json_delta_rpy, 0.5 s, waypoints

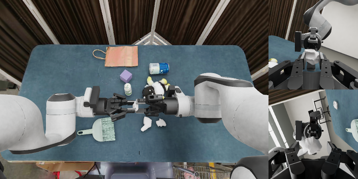R 407 -32 213, -5 100 2, -29 0 -96, 62. L 404 -2 215, 5 -100 -2, -94 -5 34, 28. Camera 225 -20 849, 38 2 -93, 4 -100 0

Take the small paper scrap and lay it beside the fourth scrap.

{"right": {"position": {"x": 0.3, "y": 4.3, "z": -1.3}, "rotation": {"roll": -0.7, "pitch": -0.2, "yaw": -0.2}, "grip": 0.68}, "left": {"rotation": {"roll": 0.1, "pitch": 0.0, "yaw": -0.1}, "grip": 0.00}}
